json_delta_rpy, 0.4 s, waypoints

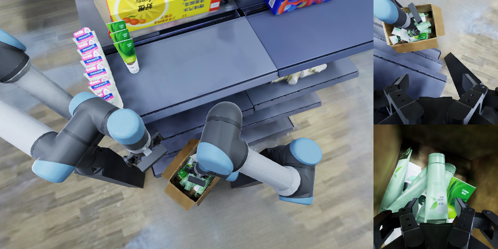R -41 -40 -211, -6 19 -98, 33 93 16, 59. L -29 142 296, 0 1 -100, -68 74 0, 85. Camera -193 -1 1021, 35 0 -94, 0 -100 0

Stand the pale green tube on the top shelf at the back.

{"right": {"position": {"x": -3.5, "y": 9.6, "z": -54.2}, "rotation": {"roll": 0.2, "pitch": -0.2, "yaw": 0.0}}, "left": {"position": {"x": 0.1, "y": 0.1, "z": -0.2}}}
